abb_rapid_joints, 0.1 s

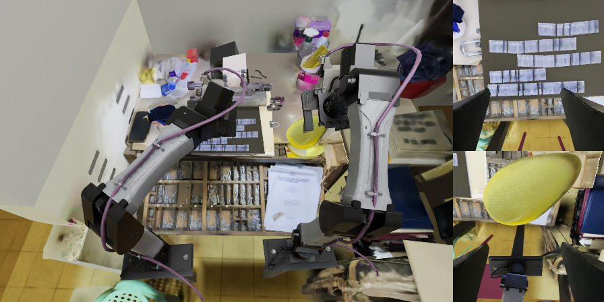R joints -10 86 111 -88 -5 -10, 273 -269 195, 47 0 -88, 2 -100 1, 87. L joints -38 89 88 -47 -22 -24, 343 29 125, 72 -8 -69, -10 -99 1, 87. Camera -118 6 745, 51 -2 -86, -5 -100 -1
T_ROB_R: MoveAbsJ [-10.2,85.6,111.4,-88.3,-4.9,-10.0], vmax, fine, tool0;
T_ROB_R: g_MoveTo 87.0;
T_ROB_L: MoveAbsJ [-37.8,88.9,87.5,-46.9,-22.3,-23.5], vmax, fine, tool0;
T_ROB_L: g_MoveTo 87.0;

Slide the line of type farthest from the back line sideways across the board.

T_ROB_L: MoveAbsJ [-44.5,96.0,85.8,-36.6,-31.6,-28.1], vmax, fine, tool0;
